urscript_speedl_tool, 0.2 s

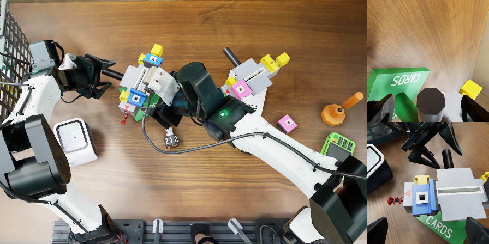R -84 713 292, -75 56 36, 43 0 90, 74. L -227 810 408, 56 66 49, 26 -71 66, 61. Camera 906, -1 95 30, 100 1 0

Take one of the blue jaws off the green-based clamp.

speedl(in_tool([0.001, 0.005, 0.032, 0.07, 0.00, -0.05]), a=5) # right
rq_move(68) # right
speedl(in_tool([0.000, 0.000, 0.000, 0.00, 0.00, 0.00]), a=5) # left
rq_move(102) # left
